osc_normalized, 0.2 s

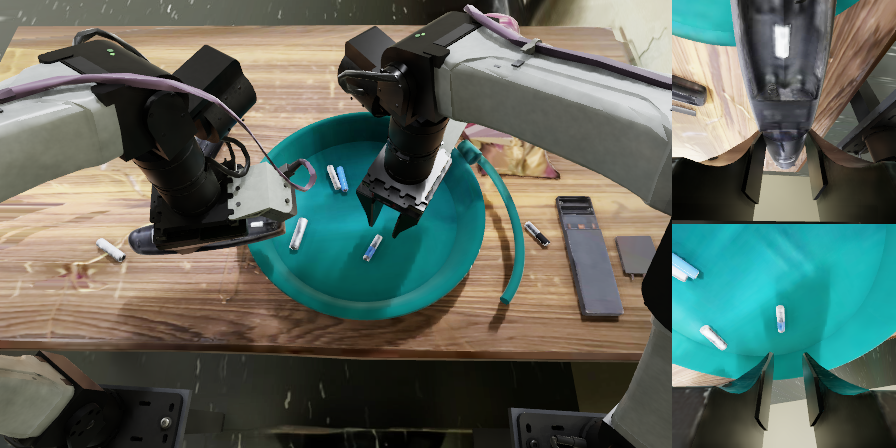R 259 -43 90, 0 0 -100, -48 -88 0, 30. L 221 211 112, 0 0 -100, -98 -19 0, 40. Camera 7 -1 599, 43 5 -90, 5 -100 -2

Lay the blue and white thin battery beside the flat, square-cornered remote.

[-0.011, 0.038, -0.125, -0.007, 0.009, 0.024, 0.29, -0.047, 0.130, -0.004, 0.001, 0.003, -0.014, 1.00]
